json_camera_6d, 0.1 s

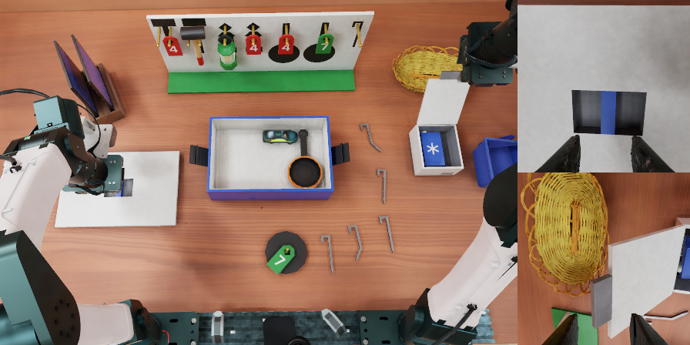R 381 -190 707, 4 6 100, 0 100 -6, 35. L -299 16 764, -3 18 98, 100 -2 3, 33. Camera 795, -1 -32 -95
{"right": {"position": [0.381, -0.190, 0.707], "rotation": [0.999, -0.002, -0.038, 0.000, 0.998, -0.060], "gripper": 0.035}, "left": {"position": [-0.299, 0.016, 0.764], "rotation": [-0.024, -0.983, 0.180, 0.999, -0.018, 0.031], "gripper": 0.033}}

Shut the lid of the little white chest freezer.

{"right": {"position": [0.377, -0.190, 0.709], "rotation": [1.000, -0.003, -0.014, 0.002, 0.998, -0.060], "gripper": 0.034}, "left": {"position": [-0.299, 0.017, 0.764], "rotation": [-0.024, -0.983, 0.181, 0.999, -0.018, 0.032], "gripper": 0.032}}
